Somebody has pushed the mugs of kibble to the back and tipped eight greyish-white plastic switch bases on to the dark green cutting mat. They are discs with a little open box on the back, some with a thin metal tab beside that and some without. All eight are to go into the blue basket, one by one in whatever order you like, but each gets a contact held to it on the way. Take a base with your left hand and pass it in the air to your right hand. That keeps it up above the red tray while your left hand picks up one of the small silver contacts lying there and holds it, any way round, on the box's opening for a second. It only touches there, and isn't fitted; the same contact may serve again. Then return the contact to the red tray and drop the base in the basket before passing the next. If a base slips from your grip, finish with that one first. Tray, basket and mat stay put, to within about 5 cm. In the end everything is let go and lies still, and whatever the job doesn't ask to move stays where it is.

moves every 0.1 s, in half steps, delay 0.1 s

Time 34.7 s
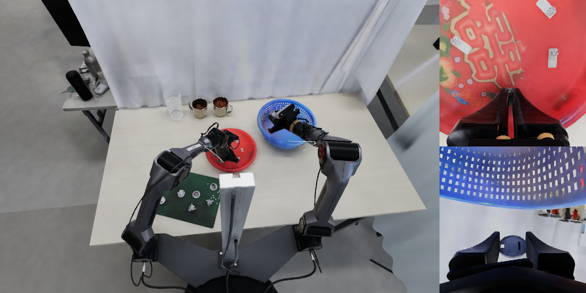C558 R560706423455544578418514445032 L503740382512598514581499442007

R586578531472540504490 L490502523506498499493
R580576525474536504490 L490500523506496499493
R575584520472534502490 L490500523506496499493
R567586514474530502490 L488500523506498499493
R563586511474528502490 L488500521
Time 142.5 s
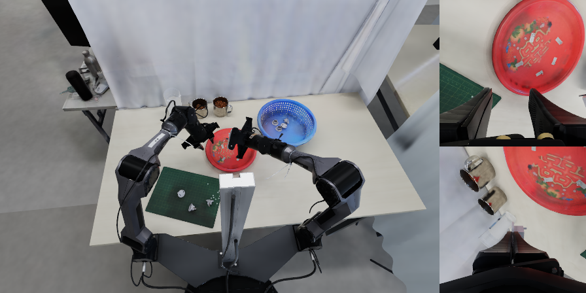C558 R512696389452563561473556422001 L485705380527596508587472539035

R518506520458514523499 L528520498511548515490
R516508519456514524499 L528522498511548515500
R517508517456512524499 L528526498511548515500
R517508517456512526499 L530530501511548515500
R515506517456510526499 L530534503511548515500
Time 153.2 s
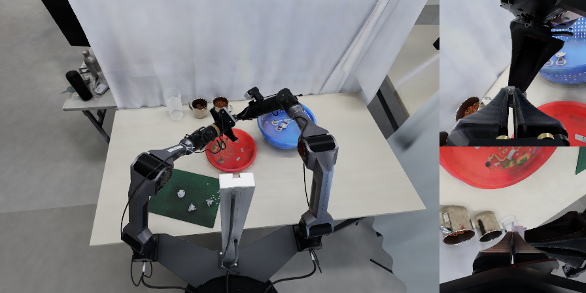C558 R517697411427567517447460425001 L513695410558533575561544434007

R496500498 L498506500
R496500498 L498506500
R496500498 L498506500
R496500498 L498506498
R496500498 L498506498
R496498498 L500504498
L498504500
L498504500
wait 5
L491498487
L482494474498500500493
R514496503500498496499 L479504468490496503493
R535494511503498490499 L483508468484494505493
R568496524508502479499 L484518473475488506493
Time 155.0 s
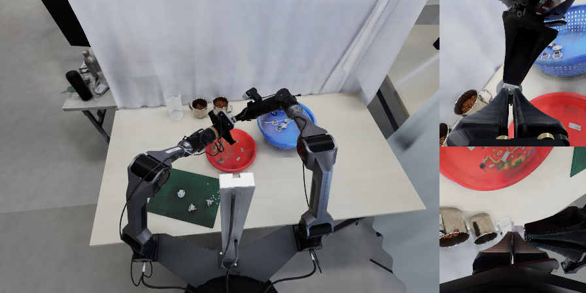C558 R515695409427567513450460423001 L510698406555539574560542432007

R594502530511504467499 L486526471469484507493
R595508534513506469499 L496520472473488506493
R603510539515508467499 L498516472474488504493
R609514539517510465499 L498514474472486504493
R599514537517510469499 L500504478478488502493
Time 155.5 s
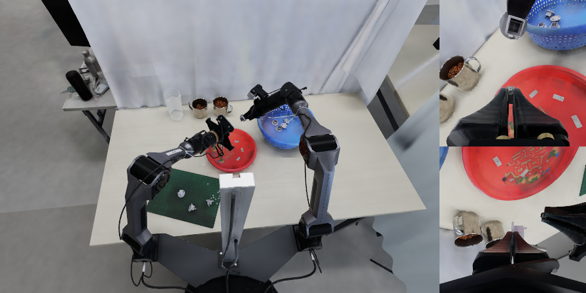C558 R528696411440578514446474420001 L506709400543560568565532431007

R603520539517506467499 L502504478476488502493
R607524539517504465499 L502508478474488502493
R603526539515502467499 L504508480476490502493
R605534537513500467499 L504514480476490504493
R607542537511498465499 L504520478474488504493
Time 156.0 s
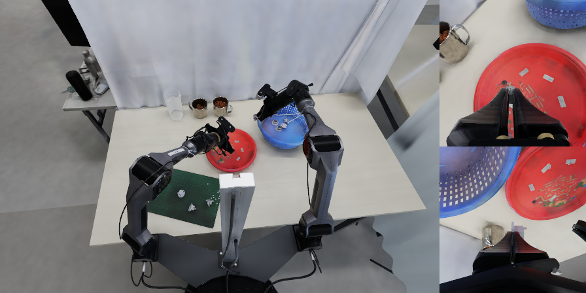C558 R542698415455587520444490418001 L504714396534574558570522432007

R605548535509498467499 L504518478476488504493
R603558535507498466499 L504518478474486504493
R603564535505496468499 L504518478474486504493
R600566533505496470499 L504516480474486502493
R594574530506498472499 L504520480472486502493
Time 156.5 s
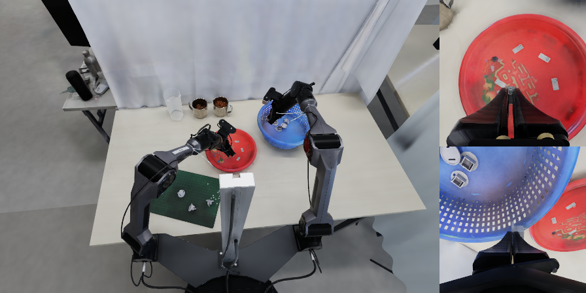C558 R556708418471594518449501414001 L502722391523587544575513435007

R588578530508500473499 L504524478472488504493
R582582531510500475499 L504526480472488504493
R570574528510502481499 L504534482474488504493
R558562523507502485499 L503538486476488504493
R550548520507504489499 L503534490480490502493
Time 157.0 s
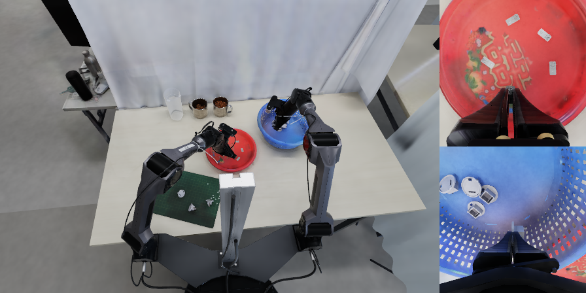C558 R565720420482597519452508413001 L502731386515595527579504439007

R545540518509504491499 L503528492484492503493
R541530516507504493499 L504510498490494499493
R539522515507504493499 L506504503494496497493
R539516515506504495499 L508502505498496498493
R537514515506504495499 L507502507498496498493
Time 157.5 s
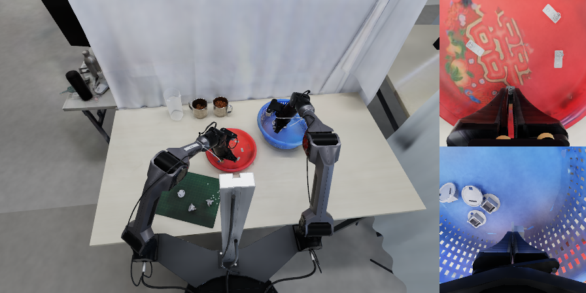C558 R566723421483597519452509413001 L501738384512598518581501441007

R537514515506504495499 L507502507
R535514515506504495499 L505502506498498498493
R529512511504502494499 L507500507
R520508506 L507498507
R508504503 L507492507
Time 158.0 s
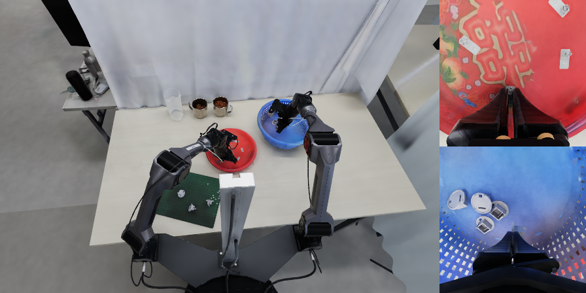C558 R570725422486597522452513413001 L501741383510598515581500442007

L507490509
L507490509
L507490509
L507492507504498496518
L507492507504498496518
R500500500500500500518 L505492506502498496513
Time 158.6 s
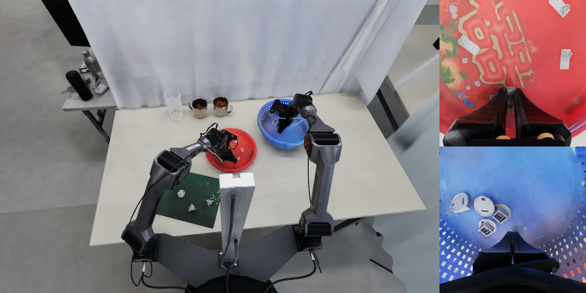C558 R571725422486596522452513413001 L501741384511598515582500442023

R500500500500500500518 L505492506
R500500500500500502513 L504492504
L504494504
L502494504
L502496502
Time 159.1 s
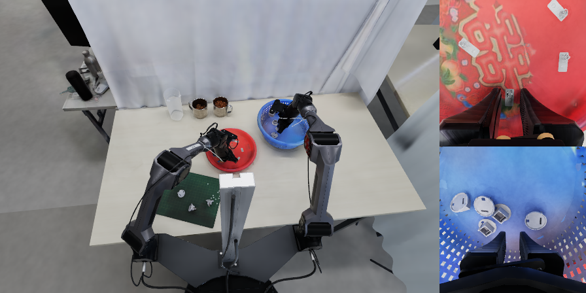C558 R571725422486597522452513413018 L502741384511598516582500443024

L500496502
hold
hold
hold
hold
R498470498506500499500 L500476500
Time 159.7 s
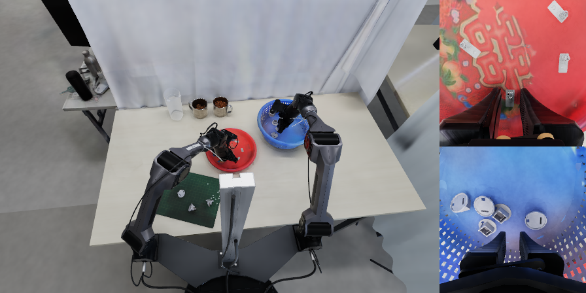C558 R571725423486596522452513413018 L502741384512598516582500443024

R498442498510500499500 L500456498
R488418497520504498500 L489450487500492500500
R476404498528508498500 L478454476500484502500
R478422498524510498500 L476472472498482504500
R456436496530512499500 L461488459496474506526
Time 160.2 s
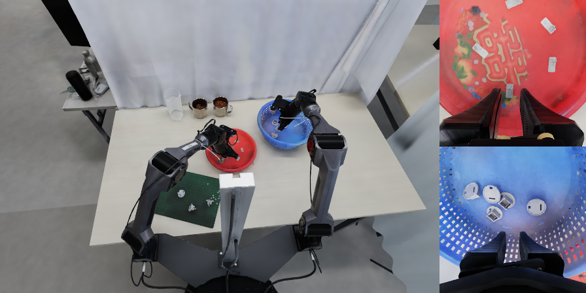C558 R569713422486593533449522417018 L501731384513597520586498449024

R443444491534516499500 L450496448496466506526
R450458494530514501500 L460500454496472506513
R442456495534514507500 L462498455500468504500
R434454492537514511500 L460496450500464502500
R450462496531510509500 L467500459500472502500
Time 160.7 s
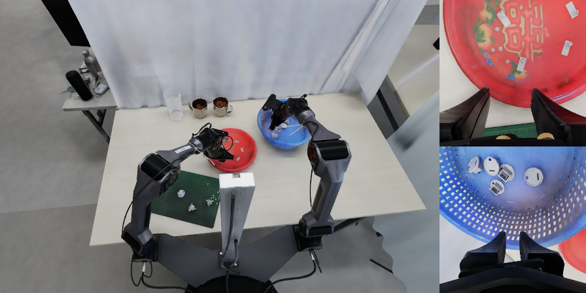C558 R558706419489585551441536428018 L493728375507598520596499471049

R442456495535508513500 L464500457500468504500
R432452492539506519500 L458500450500464504500
R425448490542506530500 L449500441500456504500
R417444489541502534500 L445502437500452504500
R419442489539500537500 L443504439502452504500
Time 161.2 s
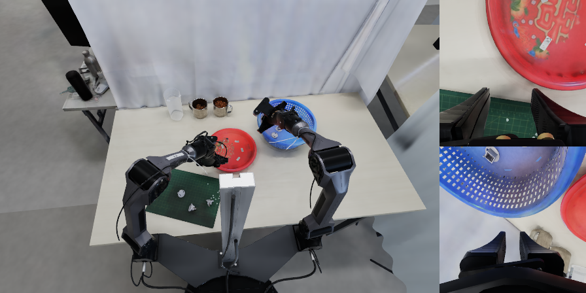C558 R545700416481569570432543440018 L484727366501598521600500499049

R419442487537498541500 L443506437502452504500
R421442487534494543500 L443508437502452504500
R421444485530492547500 L443510439500452502500
R421444483526488548500 L443512439500452502500
R421446481524486548500 L443514439500452504500
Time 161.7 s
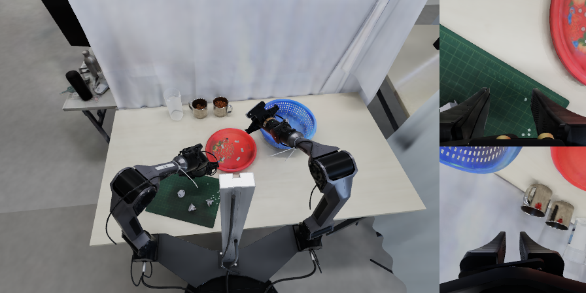C558 R531693414464546581423534447018 L473727354493597521594500535049

R423446479522484550500 L443516437500452504500
R429450480518482546500 L445518441500456504500
R445464485511486535500 L458516454499470506500
R453474486508486529500 L463514463499476506500
R459480486506486525500 L469514467499480506500
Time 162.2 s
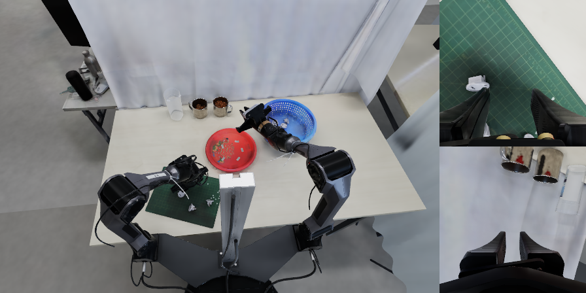C558 R520685412449526582419517444018 L465728345486597519579499561049

R461482487504486522500 L467514467499480506500
R463484485504488518500 L470514469499484506500
R467486487503488516500 L474512474500488504500
R475490488503492510500 L481510482498494504500
R477492490501492512500 L483508483497494506500
